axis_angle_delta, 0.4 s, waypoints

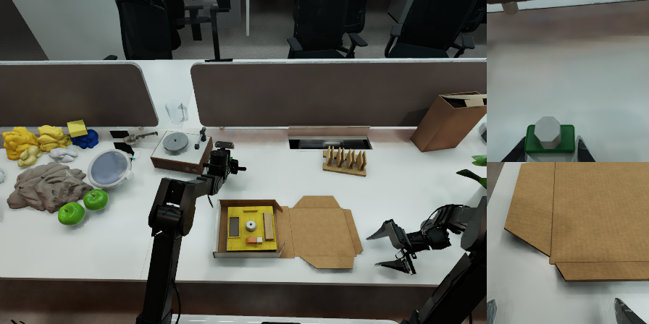R 257 -320 29, -1 84 -55, 100 1 -1, 79. L 619 166 41, 86 -13 -49, -15 -99 0, 30. Camera -66 76 819, 66 3 -75, 2 -100 -2

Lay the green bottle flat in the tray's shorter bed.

right position: 0.0 0.0 0.0; gripper: 8.0
left position: -0.1 0.1 2.8; rotation: 0.73 0.06 -0.68 3.8; gripper: 0.1
